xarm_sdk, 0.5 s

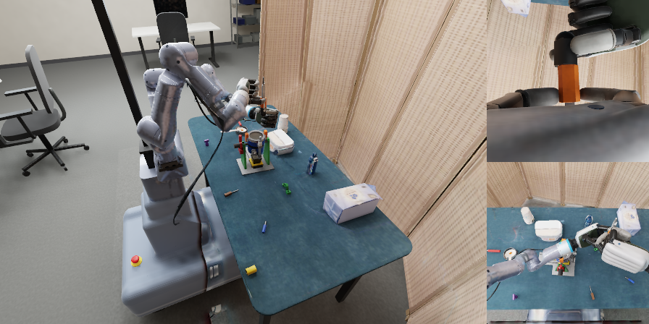R 407 -143 475, 84 -6 -53, -1 99 -12, 20, tips -7 110 106, -24 131 133, -28 82 82, -48 88 81, -64 89 70. L 403 -149 429, -59 -58 56, 72 -69 5, 23, tips -17 108 104, -2 130 135, 8 89 66, 27 85 67, 45 85 61. Camera 66 -923 873, 24 73 -65, 95 -32 -1
right.set_servo_cartesian([406.6, -142.6, 475.3, -167.1, 57.0, -168.8])
right.set_gripper_position(162)
right.move_thumb(-6.8, 110.3, 105.6)
right.move_index(-24.2, 131.5, 133.0)
right.move_middle(-28.0, 81.9, 82.0)
right.move_ring(-47.9, 87.6, 81.0)
right.move_little(-64.2, 89.4, 69.9)
left.set_servo_cartesian([403.3, -149.4, 428.8, 4.9, 55.6, -129.8])
left.set_gripper_position(193)
left.move_thumb(-17.0, 108.3, 103.7)
left.move_index(-2.1, 130.2, 134.7)
left.move_middle(8.2, 88.7, 66.3)
left.move_ring(27.2, 85.5, 67.2)
left.move_little(45.0, 84.7, 60.8)

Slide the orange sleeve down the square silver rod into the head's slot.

right.set_servo_cartesian([405.8, -141.1, 474.3, -166.8, 56.3, -168.1])
right.set_gripper_position(180)
right.move_thumb(-6.9, 110.1, 106.2)
right.move_index(-24.2, 131.6, 133.0)
left.set_servo_cartesian([403.2, -148.9, 430.0, 5.2, 55.4, -129.7])
left.set_gripper_position(0)
left.move_thumb(-17.0, 108.0, 104.3)
left.move_index(-2.1, 129.6, 134.6)
left.move_ring(27.2, 85.4, 67.3)
